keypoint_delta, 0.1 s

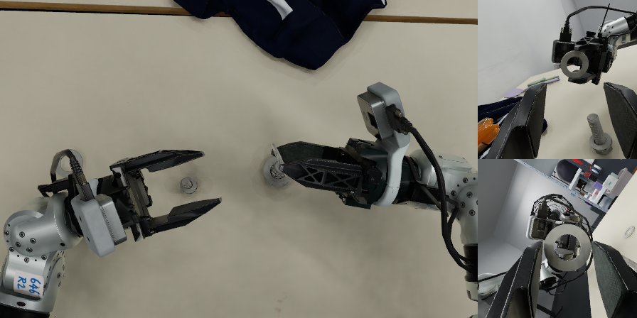R 47 530 68, -96 -23 13, -15 88 44, 35. L -39 531 50, 95 -17 25, 30 33 -90, 43. Camera 683, 0 99 13, 100 0 0

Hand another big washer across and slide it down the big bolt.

R513494500488554515503490487 L469491493501523510494526519
